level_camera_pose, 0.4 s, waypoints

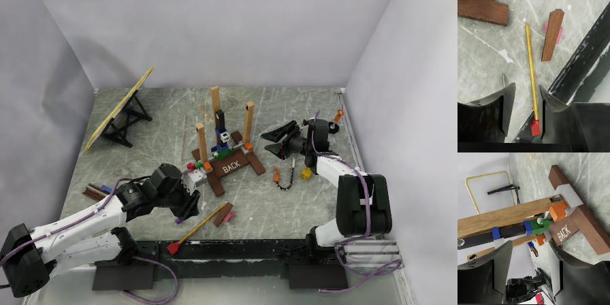R 148 820 540, -64 42 64, 33 90 -27, 50. L -101 858 305, 65 72 24, 57 -25 -78, 32. Camera 963, 1 86 51, 100 -1 0
R537705385436542564533590473050 L475715326565572524557475422032

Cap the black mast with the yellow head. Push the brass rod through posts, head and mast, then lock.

R550708384457569558553571454050 L472721315537588531568497427032
